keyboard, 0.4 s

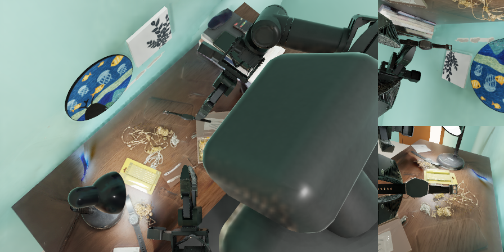R 33 873 290, -55 63 -56, 22 75 63, 18. L -1 840 124, -3 -10 99, -22 -97 -10, 54. Camera 1018, 0 96 28, 100 0 0

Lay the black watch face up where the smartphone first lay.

R> a28 f19 w13 i9 q2 l1 x18 L> w1
